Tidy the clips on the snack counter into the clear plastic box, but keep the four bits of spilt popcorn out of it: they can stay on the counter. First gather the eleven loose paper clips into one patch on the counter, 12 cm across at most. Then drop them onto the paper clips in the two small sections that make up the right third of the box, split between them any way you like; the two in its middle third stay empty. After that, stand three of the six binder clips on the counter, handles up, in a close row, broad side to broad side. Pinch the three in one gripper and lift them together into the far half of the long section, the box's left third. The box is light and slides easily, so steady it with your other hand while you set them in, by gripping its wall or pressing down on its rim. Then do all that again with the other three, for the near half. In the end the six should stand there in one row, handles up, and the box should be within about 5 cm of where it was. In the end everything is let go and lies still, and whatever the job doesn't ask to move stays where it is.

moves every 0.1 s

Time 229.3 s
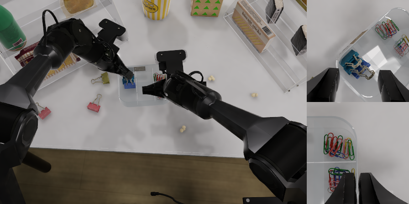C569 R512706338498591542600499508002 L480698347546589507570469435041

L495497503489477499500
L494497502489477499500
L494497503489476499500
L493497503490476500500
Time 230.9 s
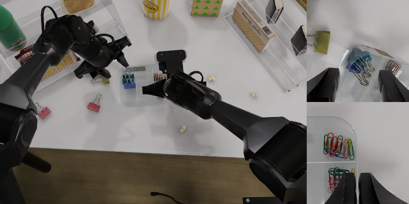C569 R512706338498591542600499508002 L475697347537592509583462541041

L488506504490475501500
L488506504490475501500
L488506504490475501500
L488506504490475501500
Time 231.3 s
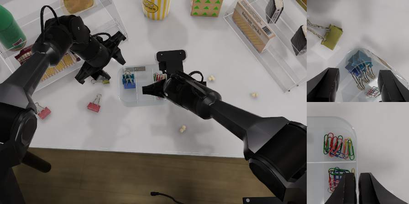C569 R512706338498591542600499508002 L473698348535593509567468567041

L488506503490475501500
L488506503490475502500
L488507503490475502500
L488507503491475502500
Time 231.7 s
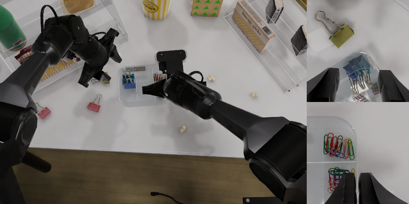C569 R512706338498591542600499508002 L472698348532594509546476585041

L489506503491475501500
L489506503491475501500
L488507503491475502500
L488507503491475502500
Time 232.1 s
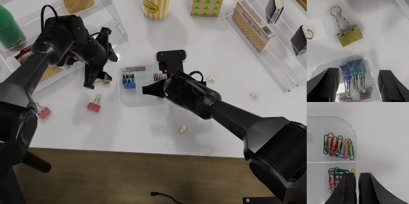C569 R512706338498591542600499508002 L471699348530595509522484596041

L488507503491475502500
L489506503491475502500
L489506502491475502500
L489506502491475502500
